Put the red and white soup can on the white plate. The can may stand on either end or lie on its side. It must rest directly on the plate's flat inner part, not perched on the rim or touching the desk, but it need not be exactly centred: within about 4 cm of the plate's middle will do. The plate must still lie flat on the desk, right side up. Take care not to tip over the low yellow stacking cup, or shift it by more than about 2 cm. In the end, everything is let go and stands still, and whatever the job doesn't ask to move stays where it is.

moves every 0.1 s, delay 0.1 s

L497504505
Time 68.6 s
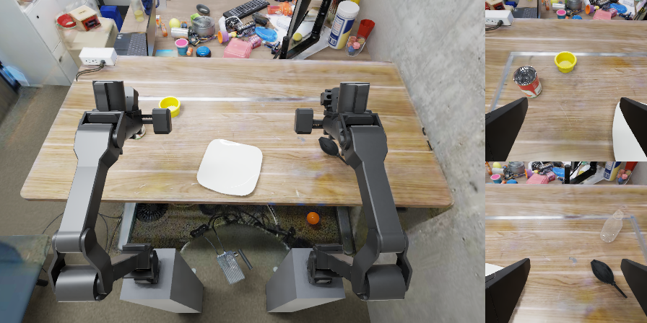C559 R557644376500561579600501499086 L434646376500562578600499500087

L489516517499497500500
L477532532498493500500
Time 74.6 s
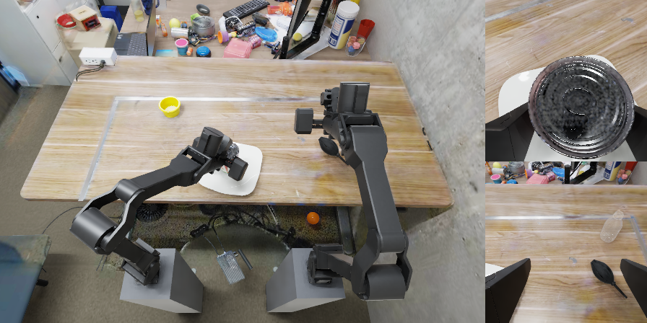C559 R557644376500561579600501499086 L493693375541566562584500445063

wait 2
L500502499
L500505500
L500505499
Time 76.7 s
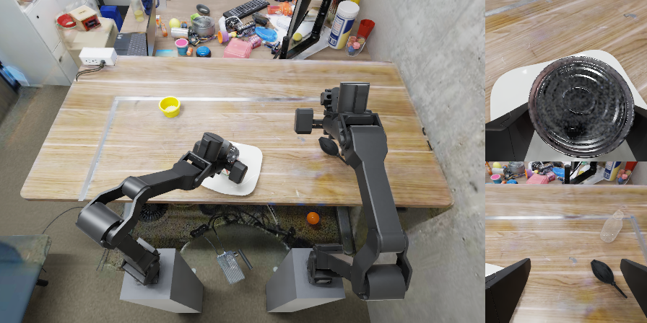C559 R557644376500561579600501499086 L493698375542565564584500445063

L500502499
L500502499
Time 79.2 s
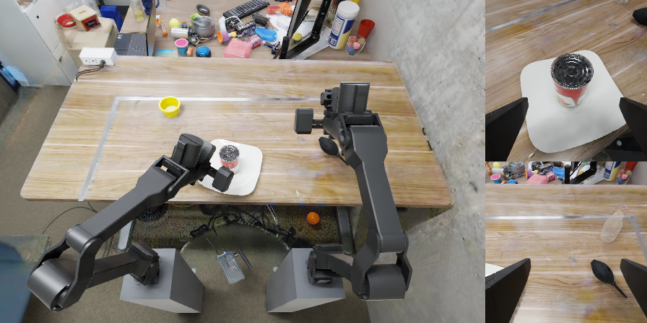C559 R557644376500561579600501499086 L483678359542564564584500445086

done
